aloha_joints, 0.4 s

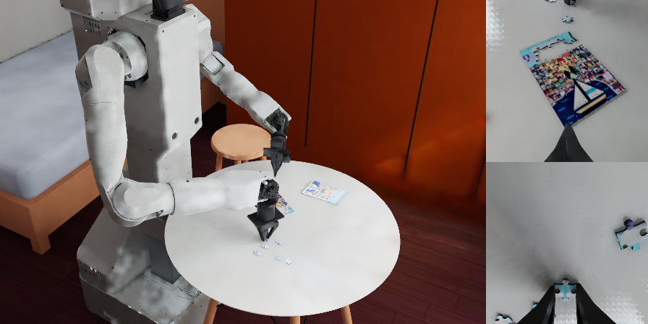R joints -45 -34 76 95 39 5 80, 491 -46 12, 0 0 -100, 43 90 0, 18. L joints -31 41 0 -114 11 10 49, 359 227 52, 37 -76 -54, -90 -44 0, 0. Camera 1238 -1272 1292, -46 68 -56, 83 56 0
[-0.536, 0.722, 0.007, -1.981, 0.192, 0.173, 0.847, 0.00, -0.790, -0.595, 1.332, 1.650, 0.677, 0.089, 1.391, 0.20]

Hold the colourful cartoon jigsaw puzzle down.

[-0.521, 0.717, -0.010, -1.977, 0.185, 0.178, 0.841, 0.00, -0.808, -0.575, 1.325, 1.660, 0.662, 0.060, 1.425, 0.14]
